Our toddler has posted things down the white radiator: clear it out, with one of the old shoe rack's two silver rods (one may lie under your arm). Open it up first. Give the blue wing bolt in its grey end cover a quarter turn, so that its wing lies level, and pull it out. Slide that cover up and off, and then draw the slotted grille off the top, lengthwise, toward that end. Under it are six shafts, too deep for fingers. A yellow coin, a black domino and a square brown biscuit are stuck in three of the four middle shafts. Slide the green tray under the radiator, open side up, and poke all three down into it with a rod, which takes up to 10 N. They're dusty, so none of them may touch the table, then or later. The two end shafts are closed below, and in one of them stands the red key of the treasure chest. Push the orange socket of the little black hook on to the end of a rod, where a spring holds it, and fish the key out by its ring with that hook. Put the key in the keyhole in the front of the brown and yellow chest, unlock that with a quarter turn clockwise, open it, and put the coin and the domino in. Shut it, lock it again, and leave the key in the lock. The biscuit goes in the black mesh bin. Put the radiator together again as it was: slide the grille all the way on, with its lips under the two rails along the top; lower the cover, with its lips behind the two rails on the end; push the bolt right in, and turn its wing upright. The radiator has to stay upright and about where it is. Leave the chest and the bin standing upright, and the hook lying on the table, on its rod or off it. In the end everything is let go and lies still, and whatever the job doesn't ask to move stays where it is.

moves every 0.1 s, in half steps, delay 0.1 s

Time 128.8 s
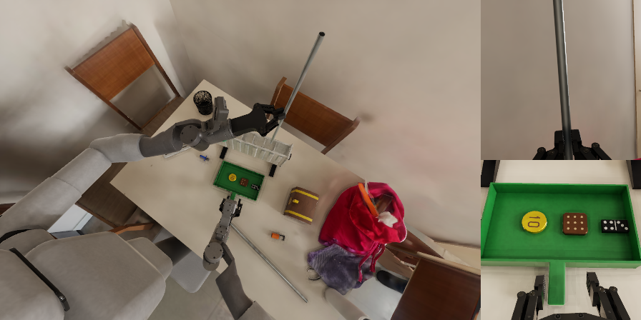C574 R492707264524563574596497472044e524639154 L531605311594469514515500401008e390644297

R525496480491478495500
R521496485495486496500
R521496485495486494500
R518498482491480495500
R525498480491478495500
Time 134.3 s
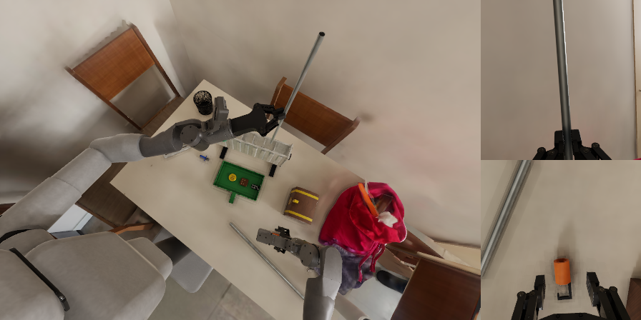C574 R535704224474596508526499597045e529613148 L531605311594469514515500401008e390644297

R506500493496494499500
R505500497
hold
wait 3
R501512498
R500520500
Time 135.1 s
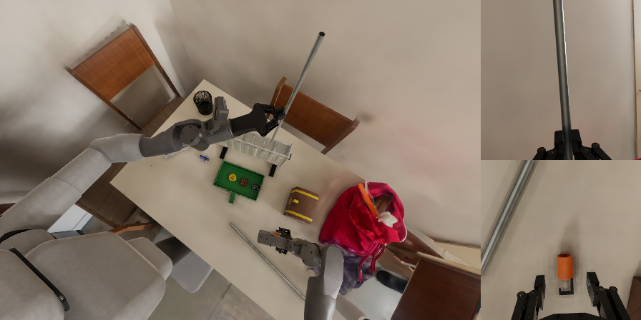C574 R536704223475597506522500597045e530613149 L531605311594469514515500401008e390644297

R499526498
R499524498
R499522498
R499520498
R499518498
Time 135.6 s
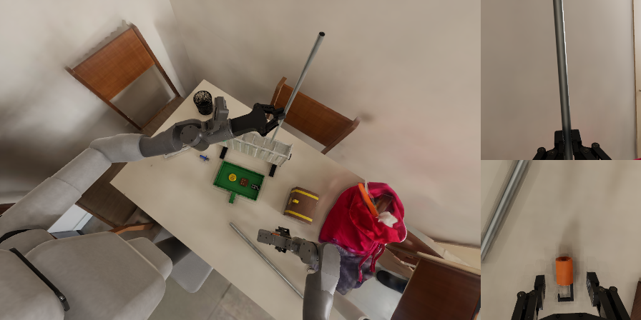C574 R536709224475597506522500597045e530614150 L531605311594469514515500401008e390644297

R499516498e504492509
R499512498e504488509
R502508501
R501508502
R499508502
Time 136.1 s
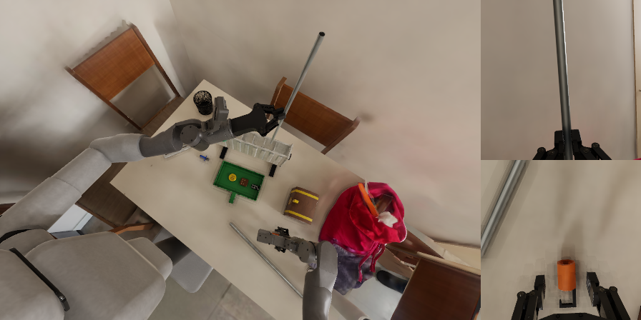C574 R537712223475597505522500597045e530613152 L531605311594469514515500401008e390644297

R498510499
R499512498
R499512498
R499510498
R499510498
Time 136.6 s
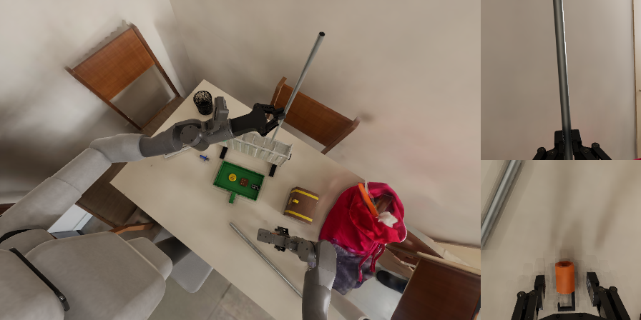C574 R537713224475597506522500597045e531614152 L531605311594469514515500401008e390644297

R499510498
R499512498
R499512498e504492509
R497512497e504490509
R500506500
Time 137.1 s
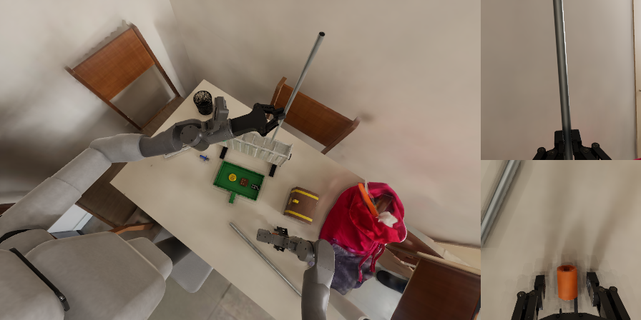C574 R536716223475597505522501597045e531614153 L531605311594469514515500401008e390644297

R499502502500500500460
R499500502500500500460
R499500502500500500469
R500500500500500500482
R500500500500500500482
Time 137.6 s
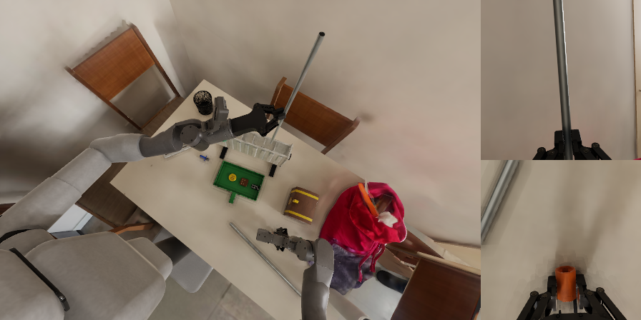C574 R536716223475597505522501598020e531613154 L531605311594469514515500401008e390644297

R500500500500500500482
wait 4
R499488502
R499476502502502501490
R498468506
R498468506504502501490
R498468508506502502490
R499468504506504502490
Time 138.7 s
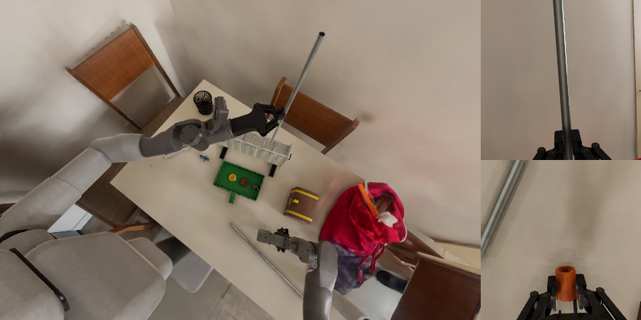C574 R536711224474596507523500597020e530611152 L531605311594469514515500401008e390644297

R499468504
R494472513513510506490
R491476524522518511490
R494484515516514509490
R490488512516514511490
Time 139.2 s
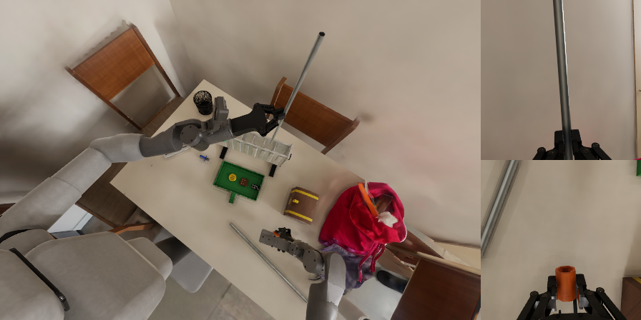C574 R535704227471594519532491594020e529610146 L531605311594469514515500401008e390644297

R488484521523520513490
R493490510516516509490
R491490510516514509490
R488484521521518512490
R493490510516514509490
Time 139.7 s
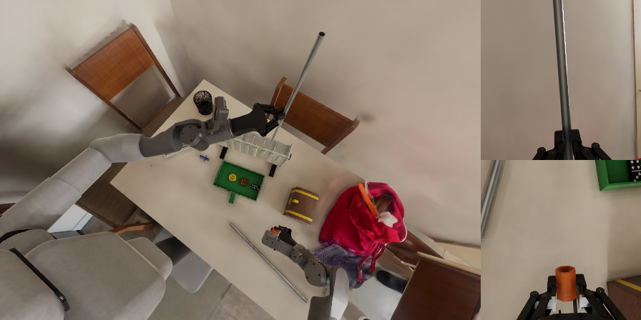C574 R533701231467586539546479586020e526610140 L531605311594469514515500401008e390644297

R493490510516514509490
R489486518521518512490
R489492509514514510490
R489492509516514511490
R488486519521518512490
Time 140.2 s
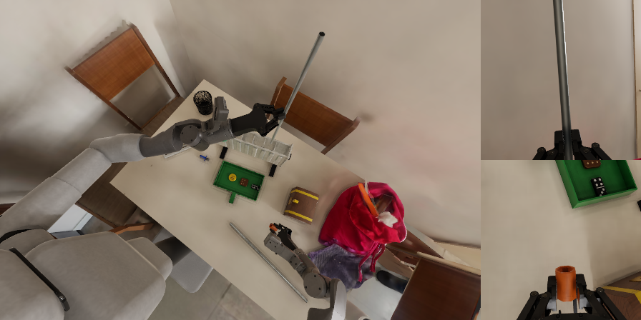C574 R532697236466575557559470575020e524609135 L531605311594469514515500401008e390644297

R490494507514514510490
R489492509516514511490
R489486518521520512490
R490494507514514508490
R488494507514512510490
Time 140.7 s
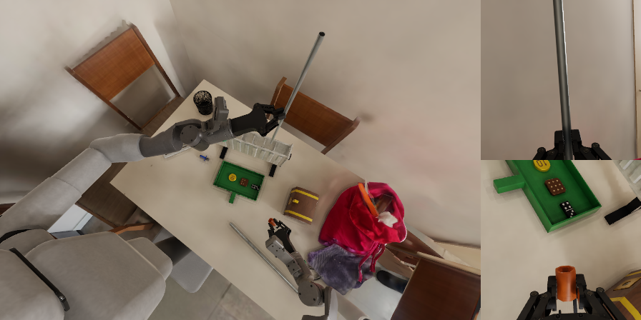C574 R530693240470561573572464559020e522609131 L531605311594469514515500401008e390644297

R489486518521518512490
R489494509516514511490
R487494509514514510490
R491486516521520512490
R487492509516514511490
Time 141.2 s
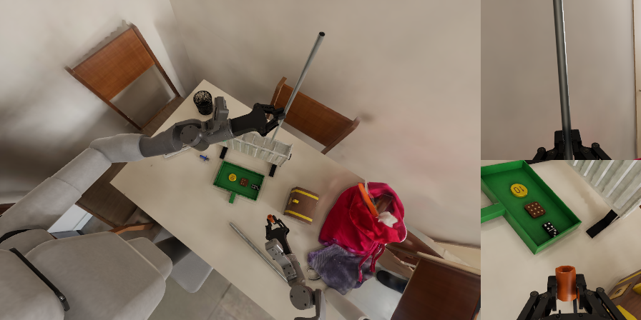C574 R529689245477545586583462542020e521609130 L531605311594469514515500401008e390644297

R487496509514512510490
R488486519521518512490
R486494513516512511490
R485496510513512512490
R489486518521518514490
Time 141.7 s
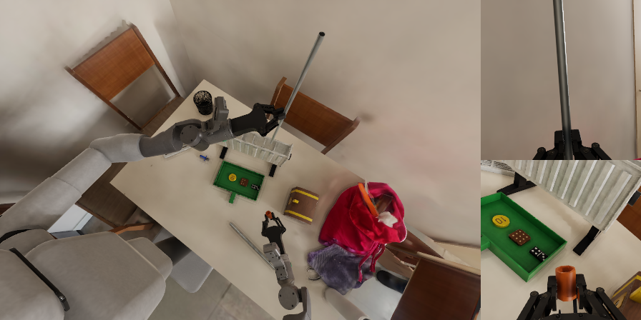C574 R527686249486529595590465524020e522610132 L531605311594469514515500401008e390644297

R484494512516512511490
R484496512514514510490
R489488518521518512490
R482494511516512511490
R485498510514512510490
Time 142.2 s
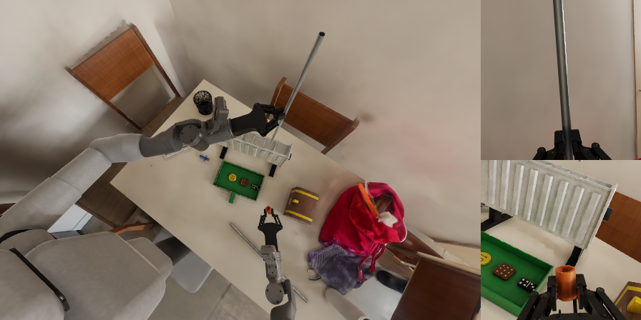C574 R526682253498511599595471505020e524614136 L531605311594469514515500401008e390644297

R489488518521518514490
R483494514516512511490
R482496511514512510490
R489486516521518512490
R483490516516512511490
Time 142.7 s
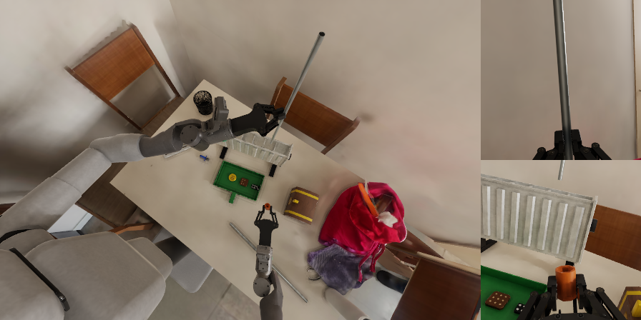C574 R524679256513495599597479487020e527619143 L531605311594469514515500401008e390644297

R487494515516512511490
R491486518521518512490
R487492515516512511490
R488492513516512511490
R493486517521518512490
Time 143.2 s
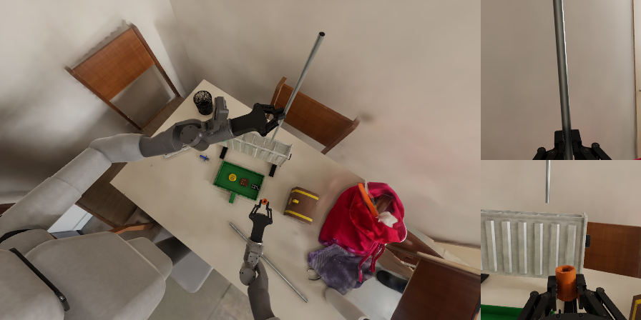C574 R522675260526481595596492472020e527628151 L531605311594469514515500401008e390644297

R489492516516512511490
R494500507505504506490e490526499
Re493512490
R503504497
hold
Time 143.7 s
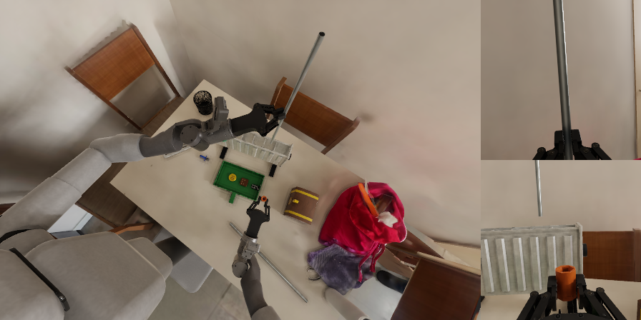C574 R521674263533475591594499466020e526635154 L531605311594469514515500401008e389644297

hold
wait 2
L496504470500506500493
L492508441500510500493
L491514431500512500493
L491516431500514500493
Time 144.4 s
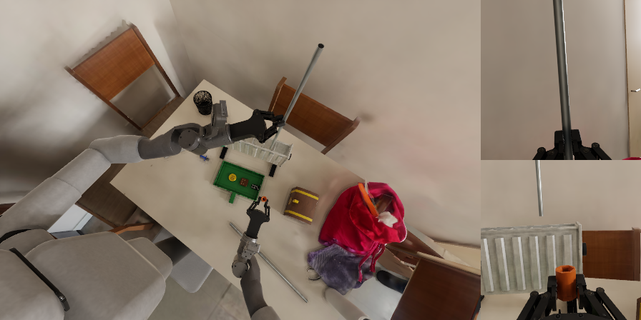C574 R521674262533475591594499465020e526635154 L530605304594468510510500401008e388645297

L489514428500514500493
L491512431500514500493
L491512429500514500493
L490514426500514500493
L489514430500514500493e496524486
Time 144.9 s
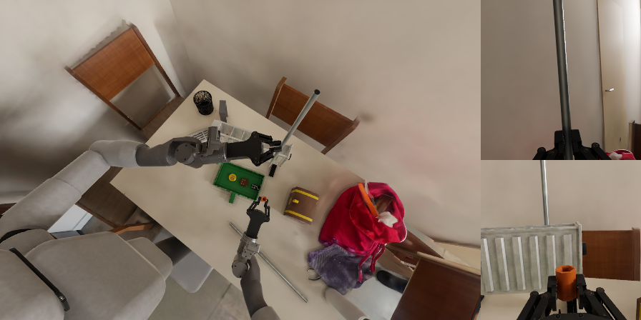C574 R521674262534475591594499465020e526635154 L527608287595468499499501400008e386648296

L489514430500514500493e496524484
L491512431498514501493
L490508433498512499493
L494506457498508499493
L496506463498508499493
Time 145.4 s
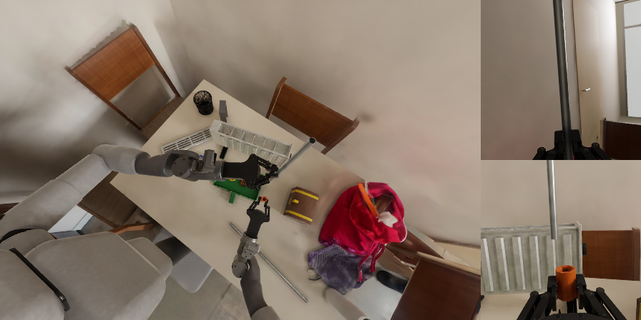C574 R521674262534475591594499465020e526635154 L525611271594468489488500401008e386652293

L495506465500508500493
L496506463500508500493
L496504470
L497504474500504500493
L496504478
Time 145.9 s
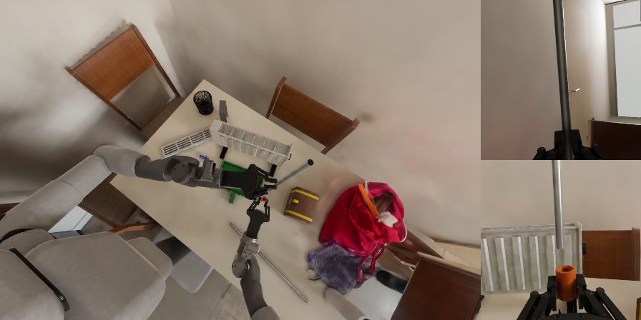C574 R521674262534475591594499465020e526635154 L524612264594468484484500401008e386653293

L497504480498504499493
L497504480
L499502481500504500493
L499502483
L499500489
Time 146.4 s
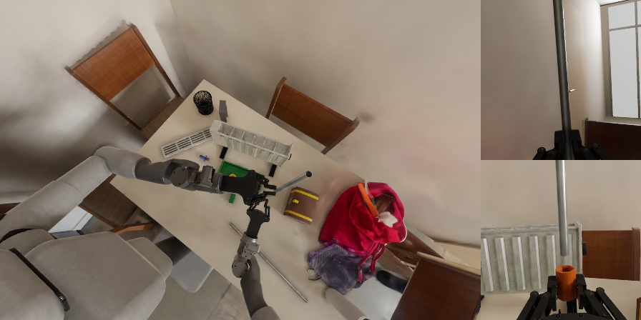C574 R521674262534475591594499465020e526635154 L523612260593468482481500402008e386654292

L500500494
L499500496
L499500496
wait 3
L501508498
L501516498
L500520500
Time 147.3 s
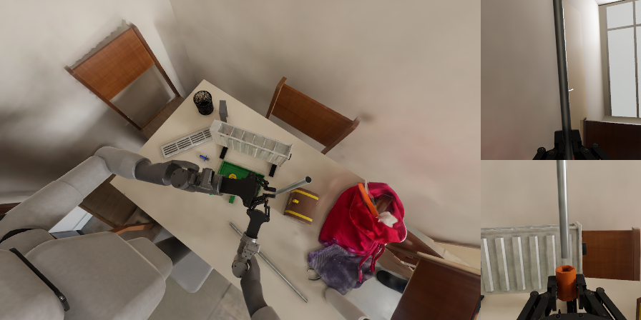C574 R521674262534475591594499465020e526635154 L523613259593468482481501402008e386654292

L500520500
L501520502
L501520502
L501520504
L499520504
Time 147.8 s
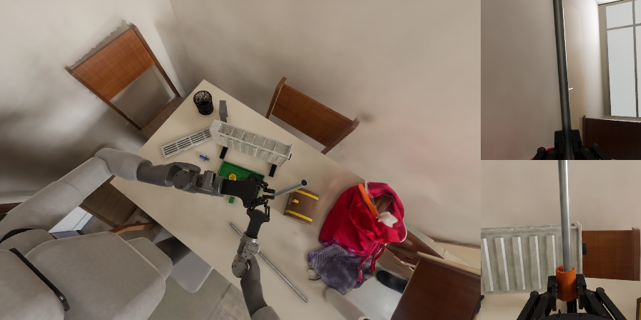C574 R521674262534475591594499465020e526635154 L523617259593468481480500402008e385656291

L499522504
L501522502
L502524501
R498496501 L501524502
L499516502
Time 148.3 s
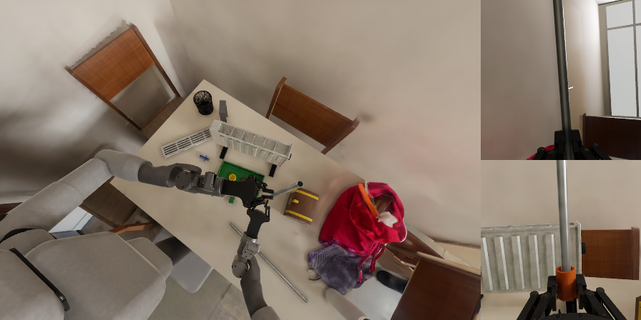C574 R521674262534476591594499465020e526635153 L523621259593467482481501402008e384657290

L501522502
R498496501 L502526501
R498496501 L501526502
R498496501 L501520502
L501514502
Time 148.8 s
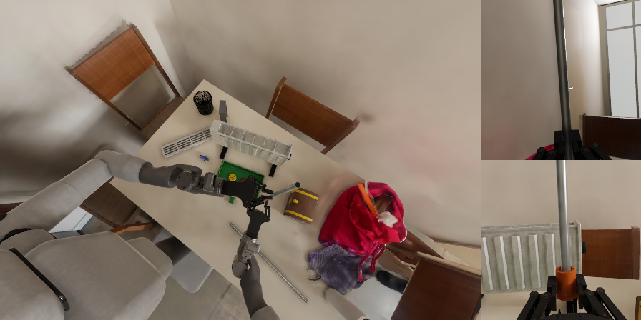C574 R521674262534476591594499465020e526635153 L523623259593467482481501402008e384657290

L502512501
L502512501
L502510501
L502508501
L502508501
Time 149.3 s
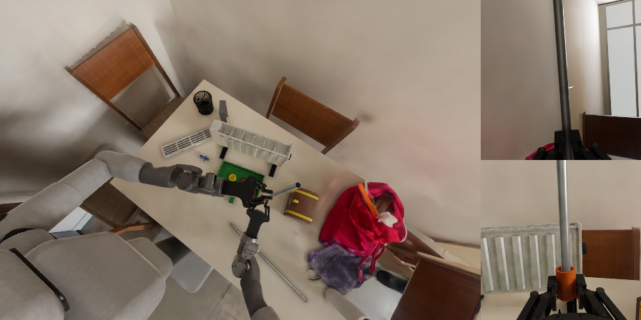C574 R521674262534475591594499465020e526635154 L523624259593467482481500402008e384658290

L502506501
L502506501
L500506500
L500506500
L500506500
L500504500
L500504500
L500504500
L500504500
L500504500
L500504500
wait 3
R502500499500500500514
R502500499500500500509
R502500499500502500507
R501506498 L499486504
R501508498 L499486504
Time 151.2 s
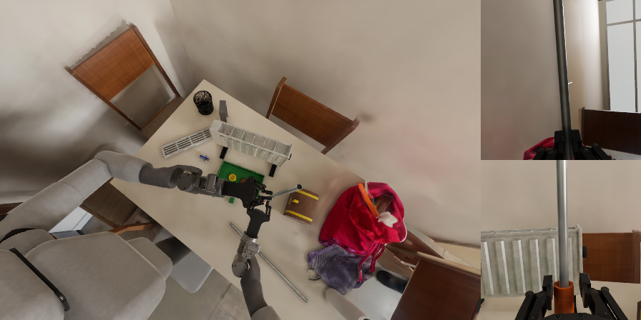C574 R521673263534474591594499465029e526635153 L523626259593469481481500402008e383658289

R499510496 L499488502
R498512487496500501512 L499490502
R495514480493500502512 L500490500
R495516476493502502508 L500490500
R494516477493502502500 L500490500
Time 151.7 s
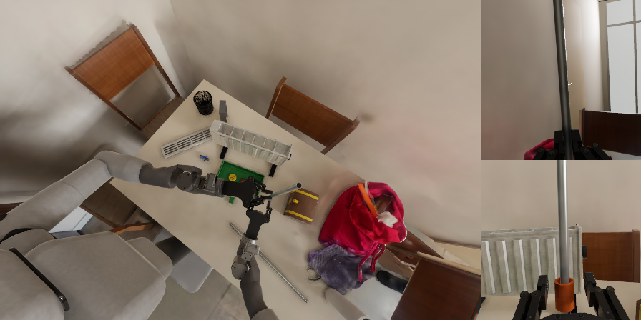C574 R520673261534475591594499465039e526634152 L523626259593469482481500402008e383658289

R493516479491500504500e492500471 L500490500
R495516480491500502500e490500470 L500490500
R500514479493504502500 L499492502
R499514483495502503500 L499494502
R498512485
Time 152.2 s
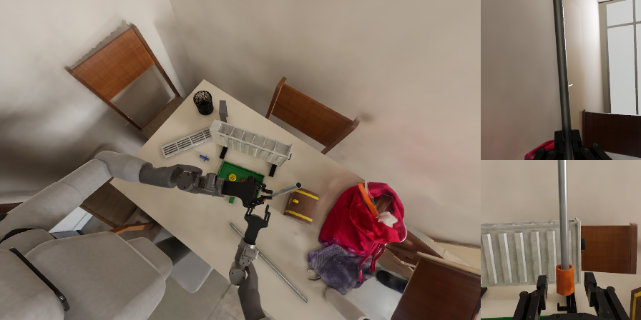C574 R519674257534479592594499465040e525633147 L523625259593468482481500402008e383658290

R499512487
R499512489489502503500
R499510487484502506500
R498504487484502506500e496476470
R499504487484502506500e496476472
